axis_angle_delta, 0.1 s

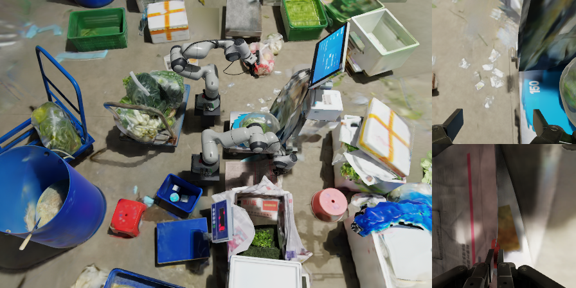R 581 -301 105, -15 -1 -99, 99 1 -15, 8. L 345 359 656, 43 2 -90, -2 -100 -3, 88. Camera 50 -1195 2413, 0 45 -89, 100 2 1

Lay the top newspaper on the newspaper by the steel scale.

right position: 3.2 0.1 -3.0; rotation: 0.14 -0.96 -0.26 4.0; gripper: 0.0
